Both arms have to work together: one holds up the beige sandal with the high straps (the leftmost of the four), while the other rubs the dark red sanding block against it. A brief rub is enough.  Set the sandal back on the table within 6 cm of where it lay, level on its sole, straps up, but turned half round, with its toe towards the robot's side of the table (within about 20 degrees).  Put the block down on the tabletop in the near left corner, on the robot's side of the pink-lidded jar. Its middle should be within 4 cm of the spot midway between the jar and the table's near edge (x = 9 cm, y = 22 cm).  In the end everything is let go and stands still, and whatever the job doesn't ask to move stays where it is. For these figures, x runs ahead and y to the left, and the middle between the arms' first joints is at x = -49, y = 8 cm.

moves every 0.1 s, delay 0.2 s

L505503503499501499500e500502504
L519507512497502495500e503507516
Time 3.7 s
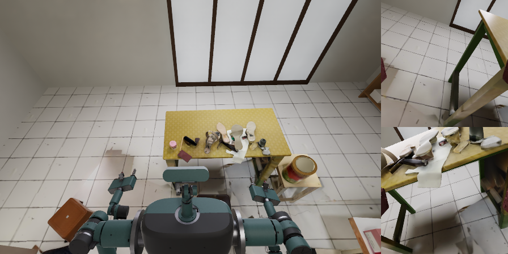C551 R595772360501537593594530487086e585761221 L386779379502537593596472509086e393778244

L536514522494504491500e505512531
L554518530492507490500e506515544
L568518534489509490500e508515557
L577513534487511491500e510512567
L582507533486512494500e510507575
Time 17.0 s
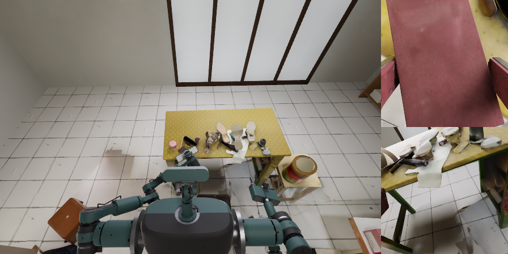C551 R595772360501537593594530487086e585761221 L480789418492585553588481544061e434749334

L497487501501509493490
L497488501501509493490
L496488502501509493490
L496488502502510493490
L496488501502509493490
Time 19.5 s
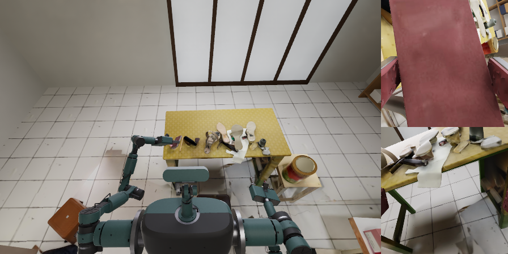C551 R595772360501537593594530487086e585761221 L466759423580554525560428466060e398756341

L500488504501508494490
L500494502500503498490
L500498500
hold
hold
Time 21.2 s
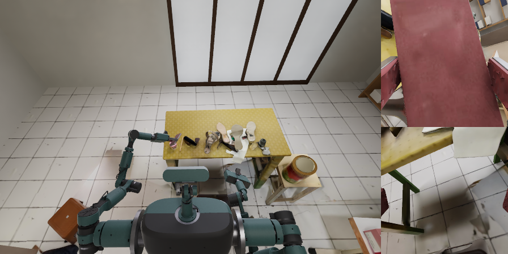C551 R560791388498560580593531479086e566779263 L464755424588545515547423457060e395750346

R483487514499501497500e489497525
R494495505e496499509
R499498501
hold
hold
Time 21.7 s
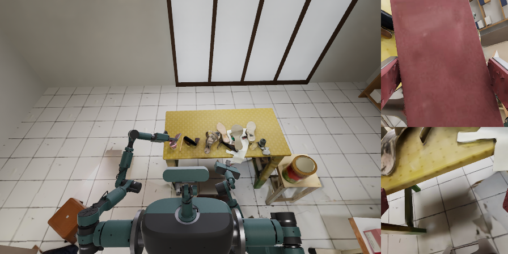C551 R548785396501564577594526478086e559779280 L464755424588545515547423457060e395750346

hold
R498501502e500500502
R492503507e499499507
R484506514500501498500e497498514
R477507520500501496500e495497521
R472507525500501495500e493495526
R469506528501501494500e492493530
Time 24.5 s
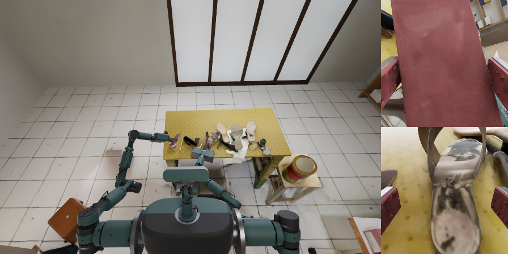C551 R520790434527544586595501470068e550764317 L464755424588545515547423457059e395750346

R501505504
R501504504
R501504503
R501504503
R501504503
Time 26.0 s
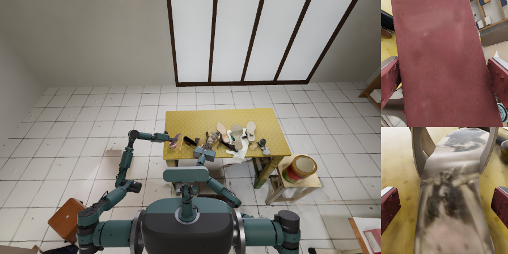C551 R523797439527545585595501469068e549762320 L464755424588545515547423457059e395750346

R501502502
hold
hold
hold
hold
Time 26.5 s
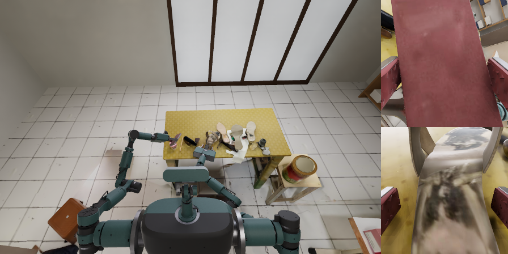C551 R524798439528545585595501469068e549761321 L464755424588545515547423457059e395750346

R500500500501500500460
R500500500501500500460
R500500500500500499460
R500500500499500500460
R500500500500500500460
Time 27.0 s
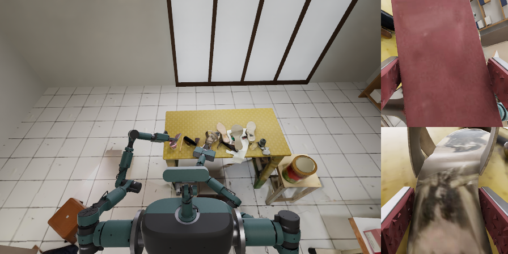C551 R523797440527544586595501469044e549761321 L464755424588545515547423457059e395750346

R500500500500500500460
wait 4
R496498497
R491495494
R489495493
R492492495500499501490
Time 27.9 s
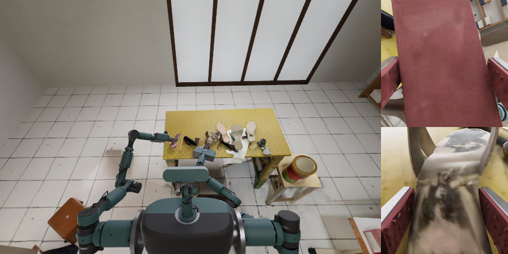C551 R523797439528544585595500469044e549761320 L464755424588545515547423457059e395750346

R494488496500498502490
R496488497499498503490
R496489497498496506490
R496489496498495510490
R497491496498495510490
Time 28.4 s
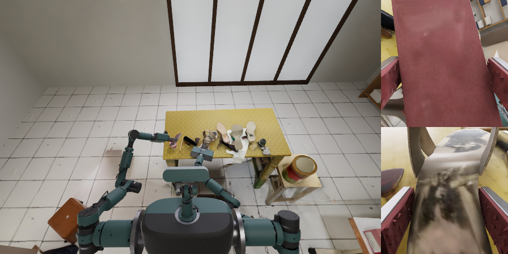C551 R517791436522546586596504473044e548762318 L464755424588545515547423457059e395750346

R496490495498494509490
R495489494498494510490
R496490495498495510490
R496490494498494510490e498505488
R496489493498494510490e497505488
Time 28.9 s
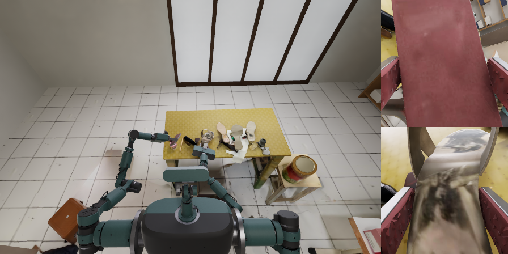C551 R515785434504552585596520483044e551767313 L464755424588545515547423457059e395750346

R497491494498495509490
R495490494498494509490
R495490493498494510490
R496491493498495510490
R496492493498495509490
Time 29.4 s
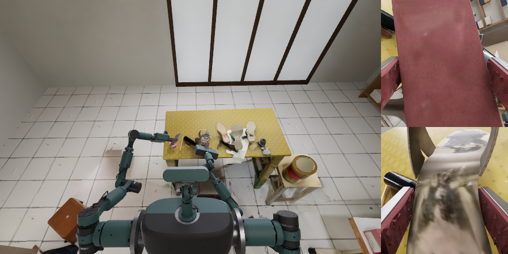C551 R513780430486554583593536493044e551769309 L464755424588545515547423457059e395750346

R495490492498494510490
R496491492498494509490
R496491492498494509490
R495491491498494510490
R496492492498495509490
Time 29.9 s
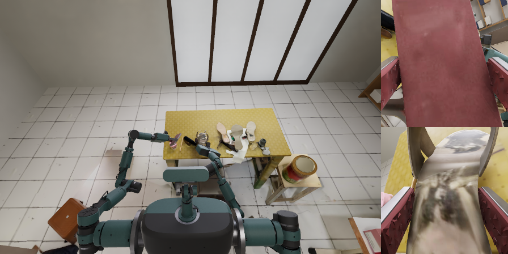C551 R510775426467553578586552501044e553771307 L464755424588545515547423457059e395750346

R496492492498494509490
R496491491498493510490
R497491492498495510490
R496491492498495509490
R495491490498493510490
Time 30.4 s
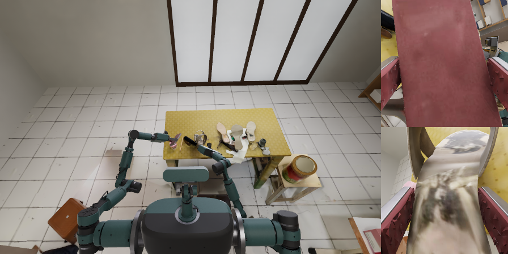C551 R508770421449549571574566507044e556773307 L464755424588545515547423457059e395750346

R497492491498494509490
R497492491498495509490
R495491490498494510490
R496492491498494509490e514504503
R497492491498494509490e517504503
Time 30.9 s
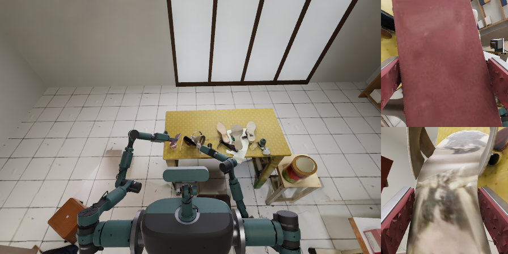C551 R505766416434541563561579512044e559774308 L464755424588545515547423457059e395750346

R497491490498494510490
R496492491498494509490
R496492491498494509490
R496492490498494510490e516504501
R497493491498495509490e518504501
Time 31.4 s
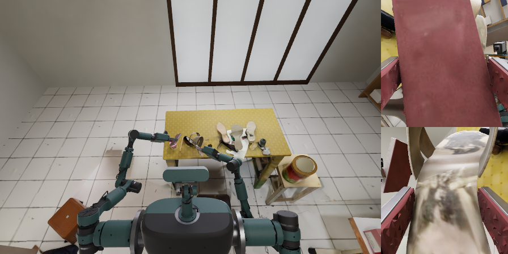C551 R503762411421531553545588515044e565775309 L464755424588545515547423457059e395750346

R498493491498494509490
R496491489498493510490
R496492490498494509490
R497492491498495509490e512502501
R497490491497494510490e514502502
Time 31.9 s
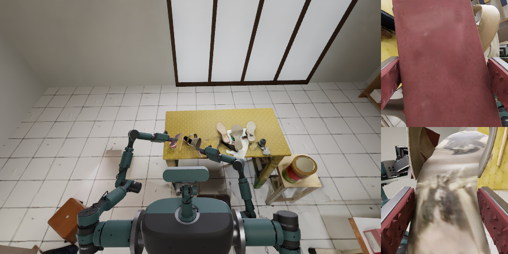C551 R502757406411518542527595516044e570777309 L464755424588545515547423457059e395750346

R498492492498494509490
R499496496499497504490
hold
hold
hold
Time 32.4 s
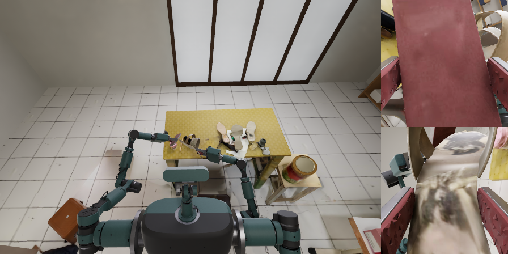C551 R501754402407508535513598514044e574777310 L464755424588545515547423457059e395750346

hold
L502505499499497499490
L505511498498495497490
L505512497497496497490
L506507494
L509504491
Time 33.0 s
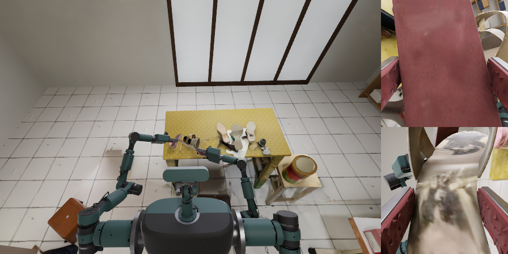C551 R501754402407508535513598514044e574777310 L466757424588544518547421461059e396753344

L507502493
L505499494
L506496493
L502502498
L497509505
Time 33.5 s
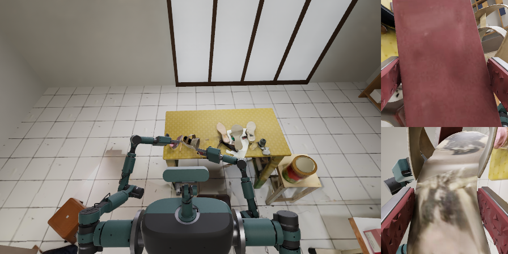C551 R501755403407508535514598513044e574777310 L468757421588543520547420462059e398756341

L496509506
L497508506
L496509508
L496508507
L500500499
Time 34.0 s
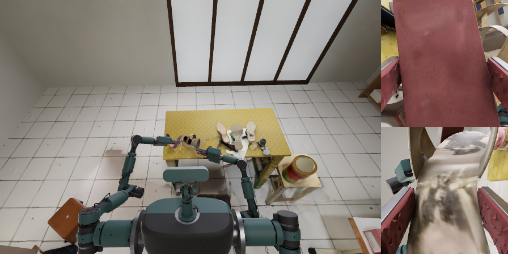C551 R502755403407509536514598513044e574777310 L468760423589542519546420461058e398756341

L504493492
L504494492e497503498
L505494492e497503498
L506492491
L505494492
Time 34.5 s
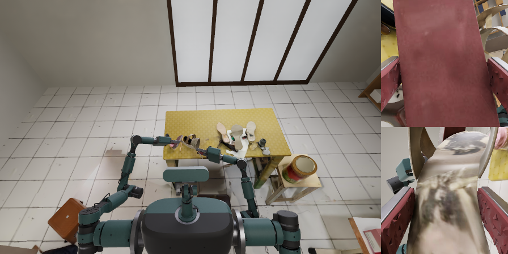C551 R501754403407508535514598514044e574777310 L468759423588543520547420462058e397756341

L500501500
L497508506
L496508506
L496508506
L495510508
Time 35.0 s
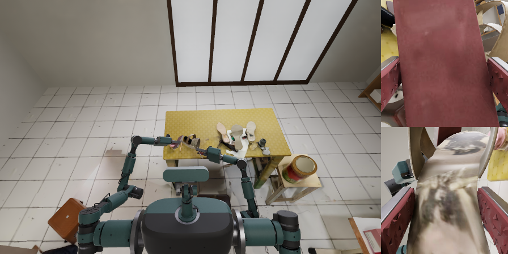C551 R502755403407509536514598513044e574777310 L469758422589542519546420461058e397756341

L496508507
L500500499
L504493493
L504493493
L505493492
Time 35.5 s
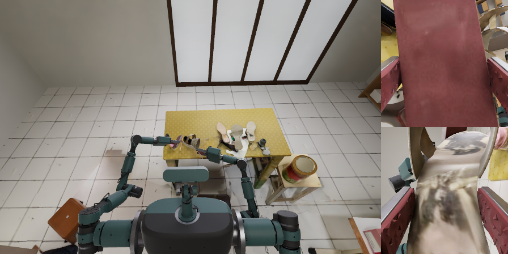C551 R501755403407508535514598513044e574777310 L467761424588543520547420462058e396756341

L506492491
L505493492
L499499500
L494504507
L496503506
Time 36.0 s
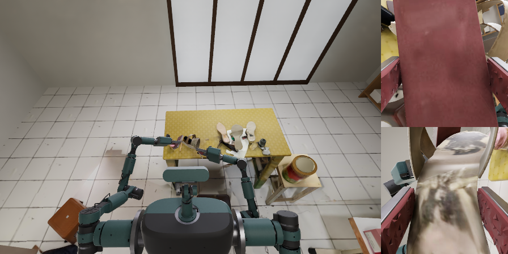C551 R502755403407508535514598513044e574777310 L469757421588543519547420462058e397757340

L493499501
L489497497
L489498497
L491498498
L492498498
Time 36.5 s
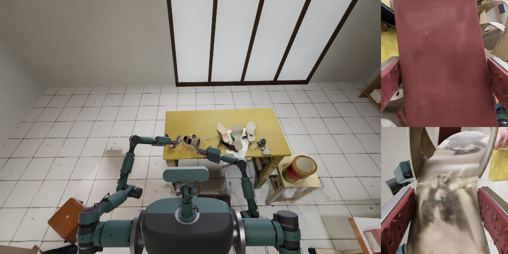C551 R501754403407508535514598514044e574777310 L466758421588543518547420462058e395756341

L492498498
L492498498
L493498498
L494499499
L495499499
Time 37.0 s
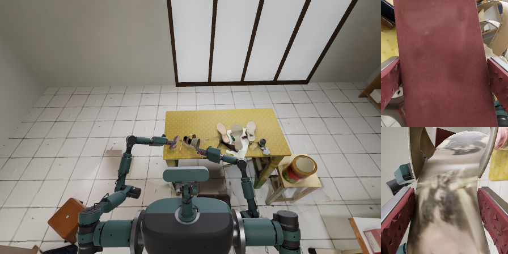C551 R501754403407508535514598514044e574777310 L462757420588543518547420462058e393757340

L496499499
L496499499
L496499499e492500500
L496499499e492500500
L496499499
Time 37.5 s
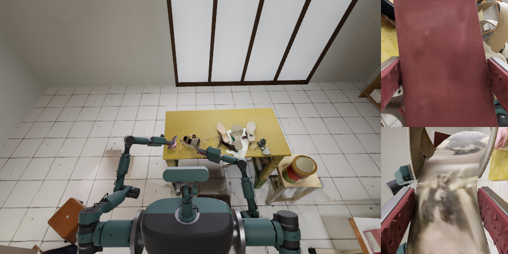C551 R501754403407508535514598514044e574777310 L459756419588543518547420462058e391757340

L497499499
L497499499
L496499499
L496499499
L497499499
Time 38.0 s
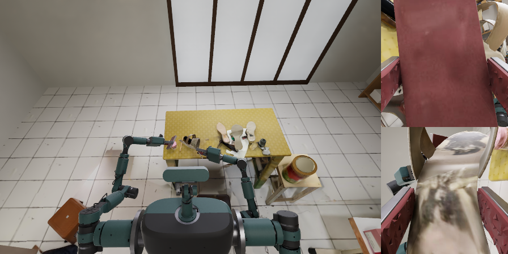C551 R501754403407508535514598514044e574777310 L457755419588543518547420462058e389757340

L497500499
L496500499
L497499499
hold
hold
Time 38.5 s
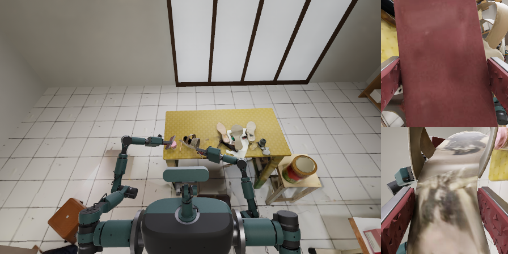C551 R501754403407508535514598514044e574777310 L456755418588543518547420462057e388757340

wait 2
L501503499502502502490e499499501
L503511498506505506490e498498502
L506522496510510511490e498496504
L507531494514514516490e497494506
L505537492517518520490e496493507
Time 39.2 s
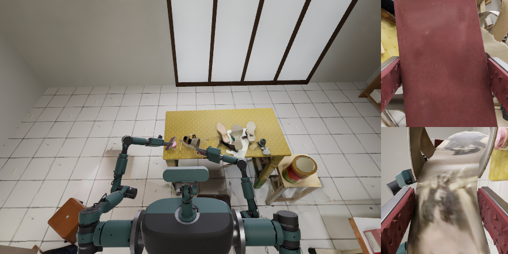C551 R501754403407508535514598514044e574777310 L456758417587547516549426454057e387757340

L502540491518521522490e496492508
L498542492518523522490e496491508
L494542493517523522490e497492507
L490538494515522520490e497493506
L489530494512520517490e498493506
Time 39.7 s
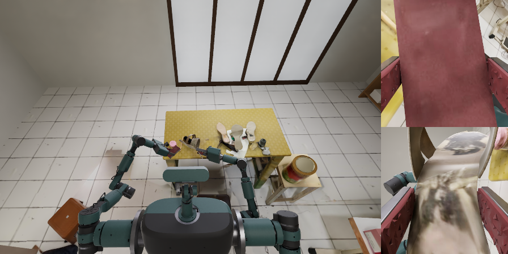C551 R501754403407508535514598514044e574777310 L458779413568573506545466417057e385753344

L489523496509516513490e498494505
L493513498505510508490e499496503
L497505500502503503490e500498502
hold
hold
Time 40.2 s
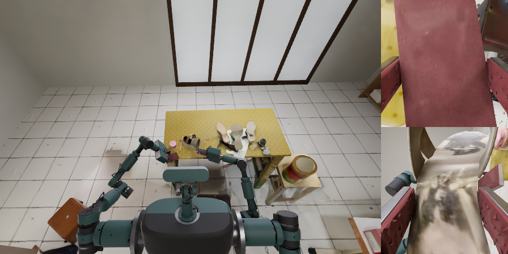C551 R501754403407508535514598514044e574777310 L453792411550587503524489404057e384750346

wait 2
L501503504
L501507507
L501507508
L501505507
L501504506e513501500
